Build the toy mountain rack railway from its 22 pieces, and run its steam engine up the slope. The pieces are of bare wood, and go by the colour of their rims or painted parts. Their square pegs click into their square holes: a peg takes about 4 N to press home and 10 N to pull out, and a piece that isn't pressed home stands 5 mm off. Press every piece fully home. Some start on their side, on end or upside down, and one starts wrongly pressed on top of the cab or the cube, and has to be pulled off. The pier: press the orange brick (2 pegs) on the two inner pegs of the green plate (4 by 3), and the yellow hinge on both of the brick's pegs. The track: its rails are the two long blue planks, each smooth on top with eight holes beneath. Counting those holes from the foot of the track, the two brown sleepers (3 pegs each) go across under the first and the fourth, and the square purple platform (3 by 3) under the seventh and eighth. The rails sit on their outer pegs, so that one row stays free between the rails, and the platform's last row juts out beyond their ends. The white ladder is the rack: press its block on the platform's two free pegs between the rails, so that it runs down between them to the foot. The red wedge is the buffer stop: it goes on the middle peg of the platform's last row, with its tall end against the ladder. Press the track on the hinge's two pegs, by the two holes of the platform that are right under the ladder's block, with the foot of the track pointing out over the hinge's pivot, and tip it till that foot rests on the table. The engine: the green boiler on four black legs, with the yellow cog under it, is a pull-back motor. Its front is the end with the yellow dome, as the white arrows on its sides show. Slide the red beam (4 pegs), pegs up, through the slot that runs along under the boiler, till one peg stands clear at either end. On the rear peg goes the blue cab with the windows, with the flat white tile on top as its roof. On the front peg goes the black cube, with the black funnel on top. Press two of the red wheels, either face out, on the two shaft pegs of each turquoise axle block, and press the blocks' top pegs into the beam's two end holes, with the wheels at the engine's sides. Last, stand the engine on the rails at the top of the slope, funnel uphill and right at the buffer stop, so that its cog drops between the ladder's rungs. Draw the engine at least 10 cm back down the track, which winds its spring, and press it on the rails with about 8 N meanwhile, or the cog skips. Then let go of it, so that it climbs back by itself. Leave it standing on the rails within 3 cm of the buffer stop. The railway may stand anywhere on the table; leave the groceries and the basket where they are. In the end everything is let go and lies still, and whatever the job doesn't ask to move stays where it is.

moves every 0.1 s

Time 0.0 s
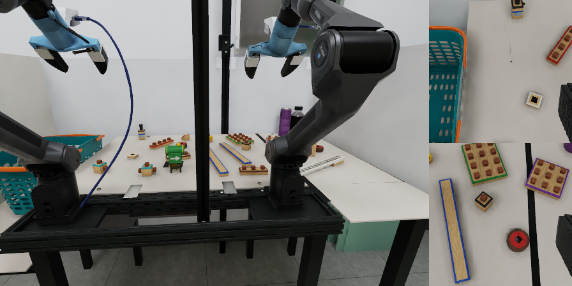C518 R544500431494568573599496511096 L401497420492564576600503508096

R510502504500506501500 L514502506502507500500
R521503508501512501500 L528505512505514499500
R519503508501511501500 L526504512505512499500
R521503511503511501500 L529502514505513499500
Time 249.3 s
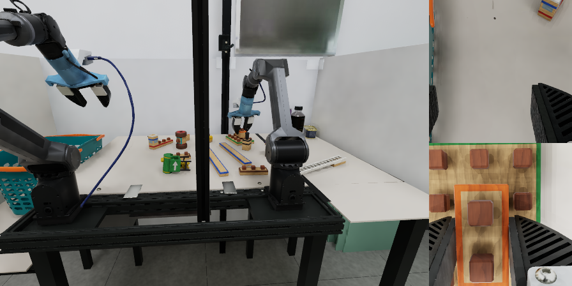C518 R534568505488596527592501538031 L404523421501575566600499500059

R499496501
R499496501
R499496500
R499496500
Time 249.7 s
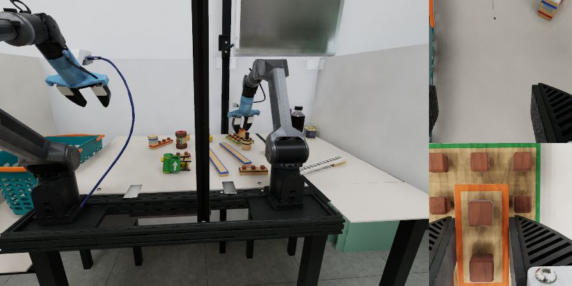C518 R533568506488596527592501539031 L404523421501575566600499500059

R499498499
hold
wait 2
R499499499
R497499499
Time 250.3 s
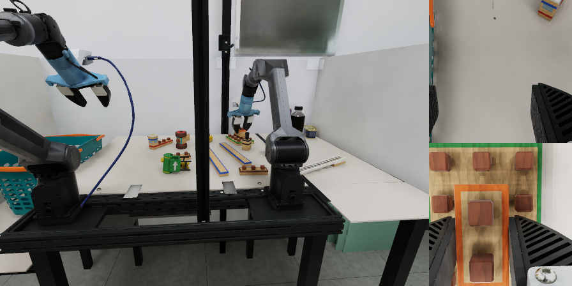C518 R533567505488596526592501539031 L404523421501575566600499500059

R497500499
R499501499
R500502500
R501503500
R501504500
R501505500
R501506501
R501507501
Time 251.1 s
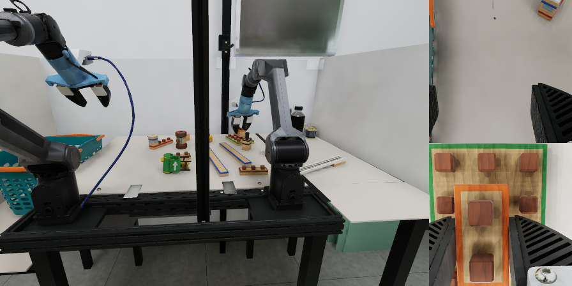C518 R532568505488596526592501540031 L404523421501575566600499500059

R501507501
R501506501
R501505500
R501505500
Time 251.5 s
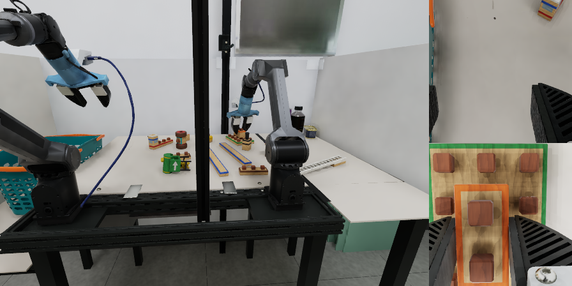C518 R532568506488596526592501540031 L404523421501575566600499500059

R501505500
R501504500
R500503500
R500503500
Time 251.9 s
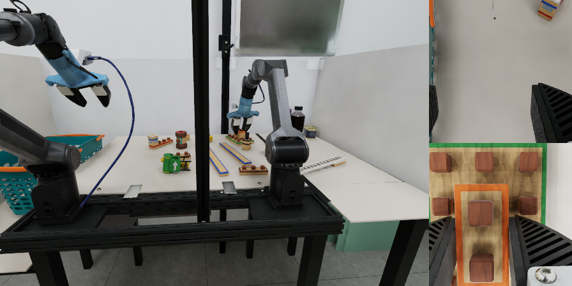C518 R532569506488596527592501539031 L404523421501575566600499500059

hold
hold
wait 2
R502507498
R503514497498500500490
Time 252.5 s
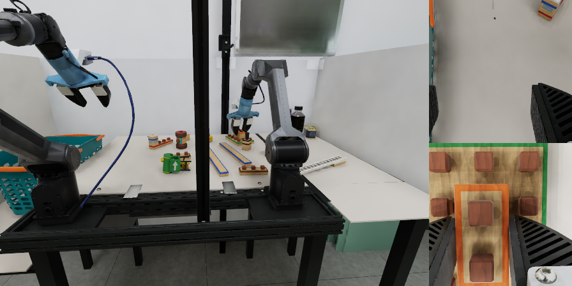C518 R532570506488596527592501539031 L404523421501575566600499500059

R504520493
R504526490496500500490
R504525491494500501490
R504524493492500501490
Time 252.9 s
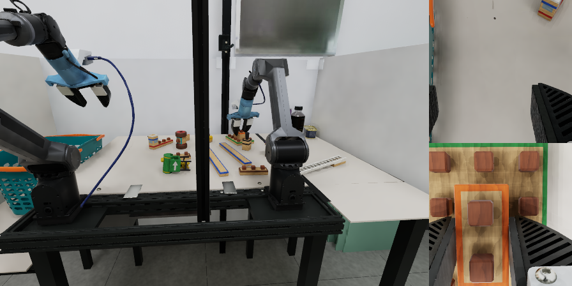C518 R532570506487595528592501539031 L404523421501575566600499500059

R501523493491499499490
R499522493491499497490
R499521492494499496490
R500521491497500496490
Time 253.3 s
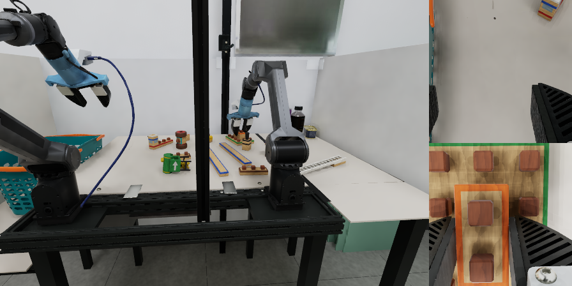C518 R532570506488596526592501539031 L404523421501575566600499500059

R502521491496500498490
R504522492495500500490
R504521492494500500490
R503521492494500500490
R501508497498500500490
R499494501501500501490
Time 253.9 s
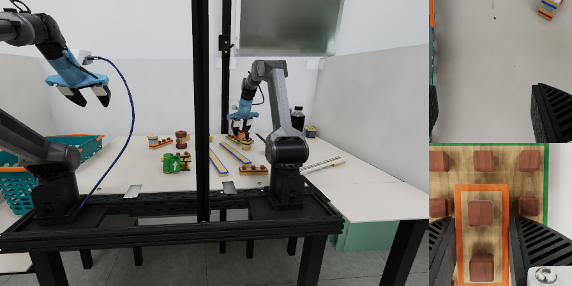C518 R532570506488596527592500539031 L404523421501575566600499500059

R499496501
hold
hold
hold
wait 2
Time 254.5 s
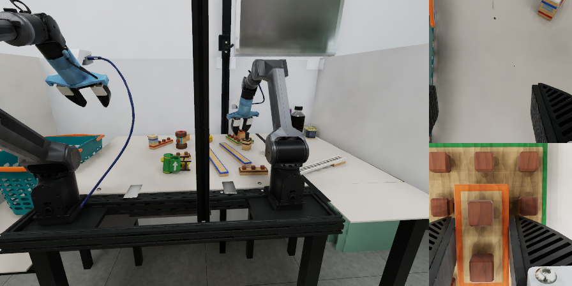C518 R532570506488595527592500539031 L404523421501575566600499500059

hold
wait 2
R501508498498500500490
R502514495497500499490
R503522491497500500490
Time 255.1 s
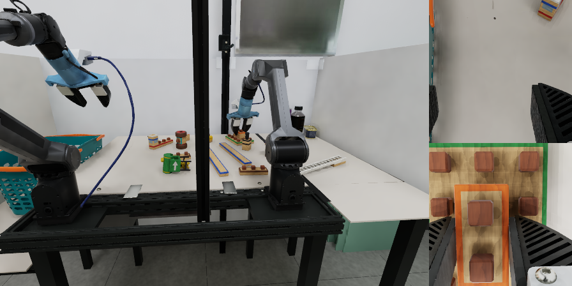C518 R532570506487595527592501539031 L404523421501575566600499500059

R504529487497500500490
R504528489494500501490
R504525490490499501490
R502522490489499498490
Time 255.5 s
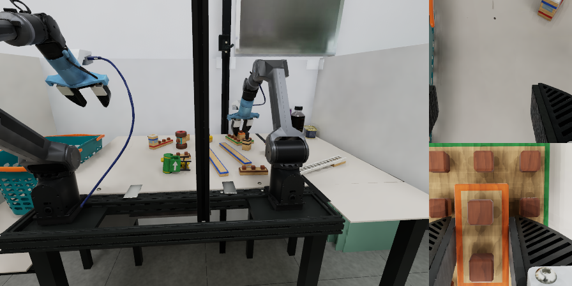C518 R532571506486595527592503540031 L404523421501575566600499500059

R500522490489500495490
R500522489494500494490
R501522487498501494490
R503522488497501497490
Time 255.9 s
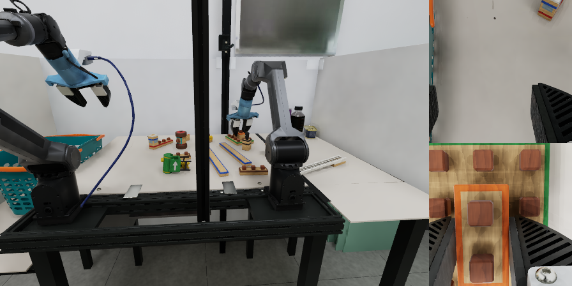C518 R532571506488596526592500539031 L404523421501575566600499500059

R505522489495500500490
R505522488493500500490
R504522488493500499490
R501507494497500500490
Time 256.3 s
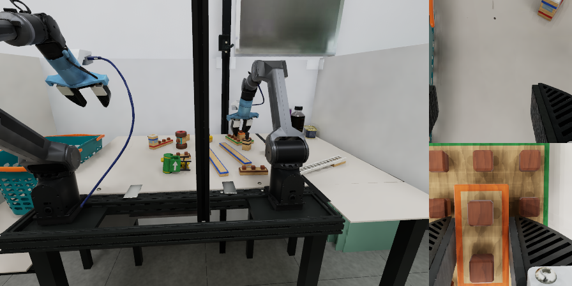C518 R532571506488596527592501539031 L404523421501575566600499500059

R499492500501500500490
R500495500
R500497499
R500497499
R500497499
R500497499
R500497499
R501497499
R501497499
R501497499
R500498500
hold
R500498500
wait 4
R501499500500500500530
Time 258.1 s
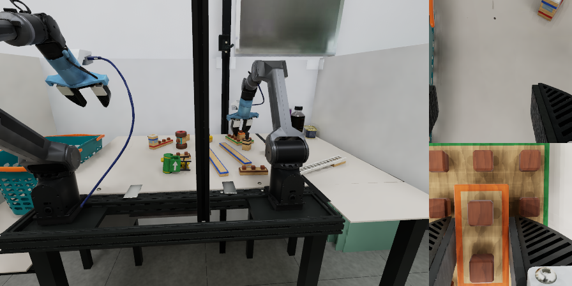C518 R532571506488596526592501539033 L404523421501575566600499500059

R501499500500500500530
R500499500501500500525
R500499502501500500506
hold
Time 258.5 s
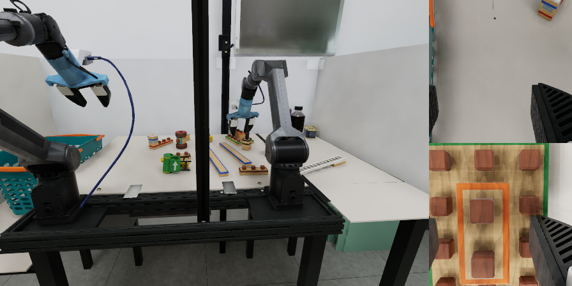C518 R532570505488596526592501539059 L404523421501575566600499500059

hold
hold
hold
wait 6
R500489499
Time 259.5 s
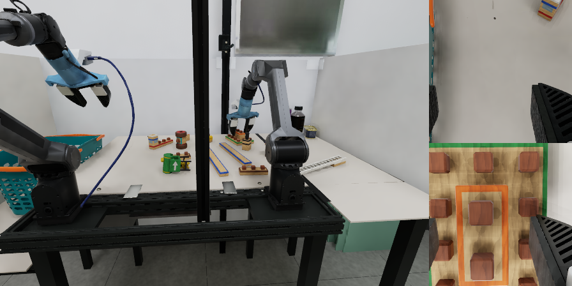C518 R532570506488595527592501539059 L404523421501575566600499500059

R500477499
R488463499504495501500
R476453497507491501500
R466459497508487502500
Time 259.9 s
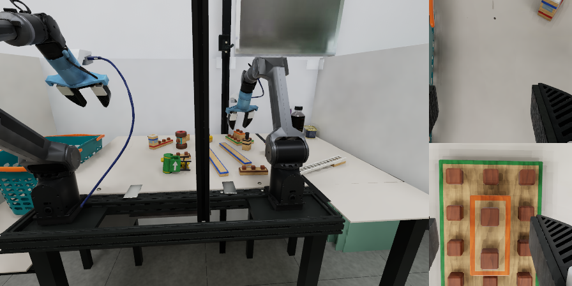C518 R529560507486594531590499543059 L404523421501575566600499500059

R456469497506485502500
R453478496505484502500
R468487495503489501500
R468493495502489501500
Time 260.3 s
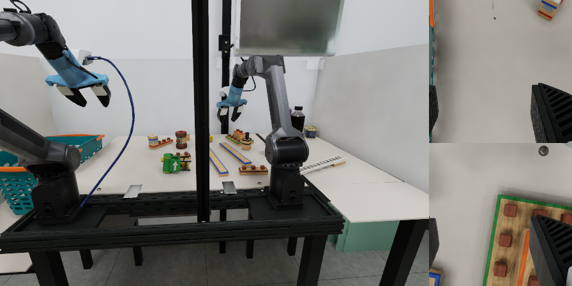C518 R516555507479592534583498556059 L404523421501575566600499500059

R464495496502488501500
R458495497502487502500
R467498497501490501500
R467506496500489501500
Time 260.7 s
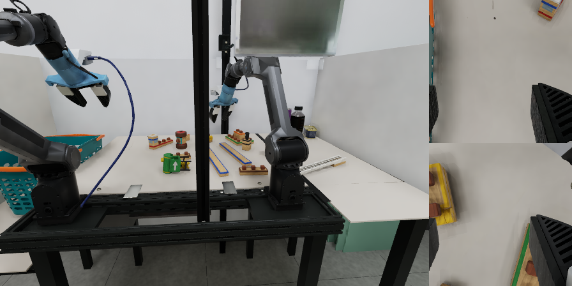C518 R505553507474590534576497565059 L404523421501575566600499500059

R466512495499488501500
R463514495499488501500
R471511496499490501500
R477512496499492500500
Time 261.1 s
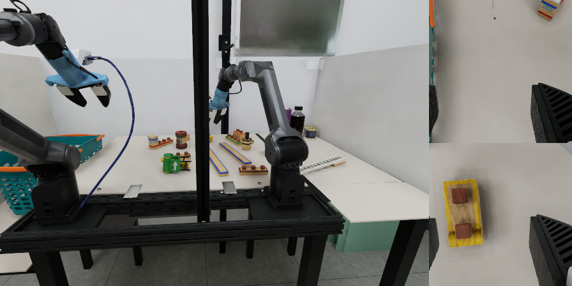C518 R495558506470591530568498573059 L404523421501575566600499500059

R484514498498494500500
R488515498498495500500
R490514498498496500500
R490511497498497500500
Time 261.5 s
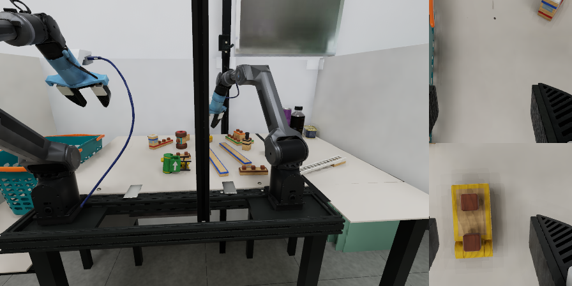C518 R492564506469591526565500576059 L404523421501575566600499500059

R491507498499497500500
R491506499499497501500
R492505499499497501500
R493506499499497501500
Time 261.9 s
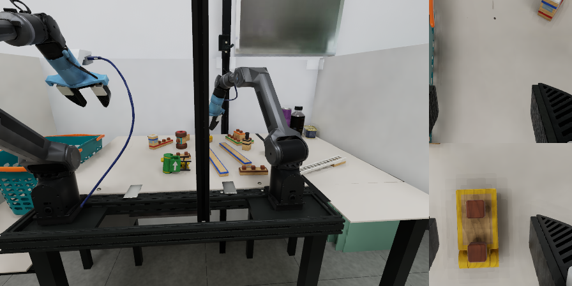C518 R490566506469592525563501577059 L404523421501575566600499500059

R493506498
R494503497
R495500498
R496499499
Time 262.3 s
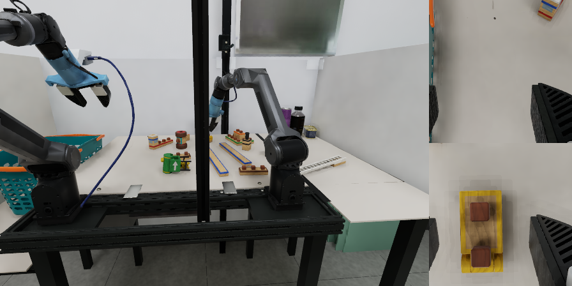C518 R490568505468592524563501578059 L404523421501575566600499500059

R497499499
R497499499
R497499499
R497499499
R498499499
hold
